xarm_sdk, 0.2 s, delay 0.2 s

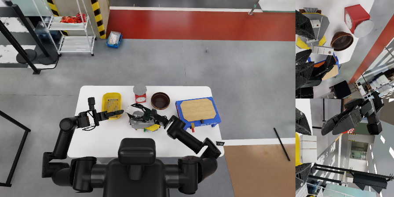R 452 73 266, 38 92 -8, 92 -37 14, 58. L 423 121 292, 45 -77 -46, -24 -59 77, 50. Camera -88 -32 1374, 49 -2 -87, 0 -100 2
right.set_servo_cartesian([451.9, 72.5, 266.2, 119.8, -80.8, 127.9])
right.set_gripper_position(519)
left.set_servo_cartesian([422.7, 120.7, 291.8, 120.7, -26.6, 15.3])
left.set_gripper_position(450)

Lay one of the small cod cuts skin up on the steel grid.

right.set_servo_cartesian([450.2, 74.4, 264.5, 95.2, -34.1, 154.8])
right.set_gripper_position(373)
left.set_servo_cartesian([422.5, 120.6, 291.8, 120.7, -26.6, 15.3])
